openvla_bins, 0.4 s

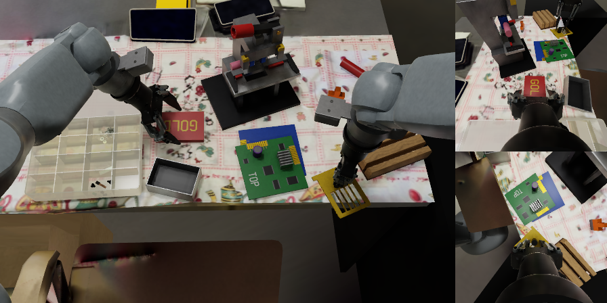R 234 57 941, -1 47 88, 36 -82 44, 34. L -109 -57 1013, 50 40 77, 2 88 -47, 90. Camera 876, 0 -47 -88

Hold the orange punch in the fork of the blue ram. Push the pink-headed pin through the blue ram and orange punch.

129 116 111 128 128 129 93 121 119 112 128 129 127 218
